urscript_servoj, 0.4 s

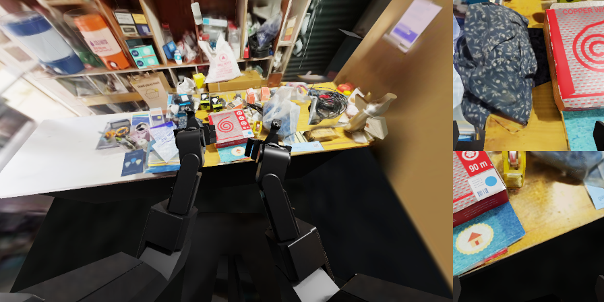R joints 2 -7 23 -115 25 -31 79, 475 -120 197, 63 -17 -76, -26 -97 1, 99. L joints 6 2 -16 110 -12 23 -73, 540 147 204, 70 11 -71, 16 -99 1, 99. Torso joints 30. Base. Camera 220 27 617, 50 0 -86, 0 -100 0
servoj([0.0360, -0.1183, 0.4027, -2.0082, 0.4315, -0.5328, 1.3859]) # right
rq_move(2) # right
servoj([0.0983, 0.0364, -0.2853, 1.9218, -0.2073, 0.3958, -1.2815]) # left
rq_move(3) # left
set_torso([0.030])
set_base([0.000, 0.000, 0.0000])

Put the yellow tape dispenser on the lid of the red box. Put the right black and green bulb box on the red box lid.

set_base([0.019, -0.006, 0.0054])
